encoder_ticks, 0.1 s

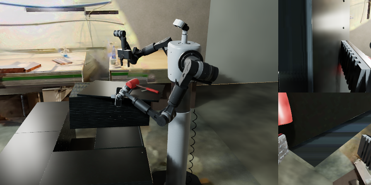R joints -33 54 74 -110 76 147 7, 416 -417 499, -4 1 -100, 67 -74 -3, 80. L joints -107 -105 128 -91 -49 62 -33, 500 -106 310, 5 -94 -34, -12 -35 93, 33. Camera 534 1775 1031, -10 -93 -34, -99 11 0
1675,2662,2892,799,2913,3719,2123,80,832,856,3507,1017,1487,2756,1667,33

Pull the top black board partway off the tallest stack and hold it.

1675,2662,2892,799,2913,3719,2123,80,823,909,3541,999,1459,2714,1644,0
